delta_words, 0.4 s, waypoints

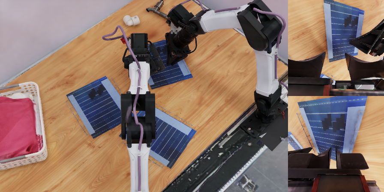R 102 1165 896, -42 90 14, 88 37 31, 16. L 24 1144 830, 14 79 60, 88 -38 28, 73. Camera 1186, 0 85 53, 100 0 0

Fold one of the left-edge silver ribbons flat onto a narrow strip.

R right 5 down 11 near 4 tipnear 1 tipright 1 close 1 L left 1 down 3 near 6 tipnear 2 close 27
